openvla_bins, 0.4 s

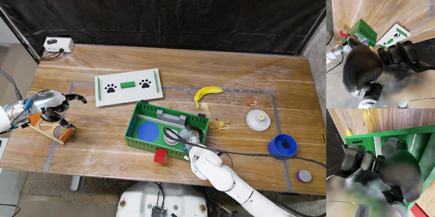R 132 146 1052, 45 21 87, 45 79 -42, 61, tips -34 -127 242, -33 -201 243, -7 -144 142, 13 -146 137, 32 -150 128. L -320 26 873, 49 49 72, 23 -87 44, 92, tips -46 118 233, -48 227 233, -12 153 144, 5 159 133, 24 162 123. Camera 1038, 0 -46 -89

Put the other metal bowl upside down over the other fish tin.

128 129 129 128 128 128 60 128 128 128 128 128 128 128 128 128 128 128 128 128 128 128 128 128 128 128 128 128 255 128 128 128 128 128 128 128 128 128 128 128 128 128 128 128
